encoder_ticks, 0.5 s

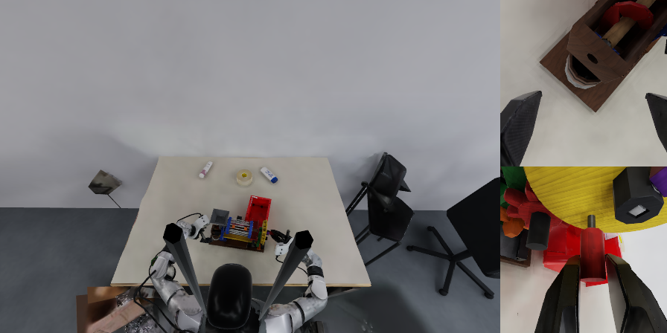R joints -46 -59 41 38 3 -54 16, 358 -141 107, 59 77 -24, 50 -12 86, 16. L joints -70 64 -48 24 -36 43 -60, 347 176 80, 24 -52 -82, -80 -58 13, 81. Camera -49 -47 1061, 65 3 -76, 6 -100 1
1522,1376,2518,2483,2080,1430,2229,16,1256,2780,1503,2318,1636,2542,1367,81

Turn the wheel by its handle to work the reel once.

1569,1342,2516,2397,2066,1467,2190,0,1256,2780,1503,2318,1636,2542,1367,83
